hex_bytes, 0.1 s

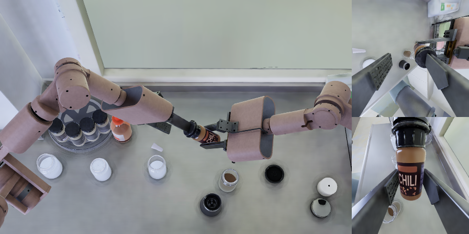R 83 1045 369, -70 71 11, 15 0 99, 40. L 0 1013 385, 68 72 -11, 70 -69 -19, 61. Camera 1230, 0 93 38, 100 0 0

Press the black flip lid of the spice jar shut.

800800800800800800FFF8027F7831800800800445
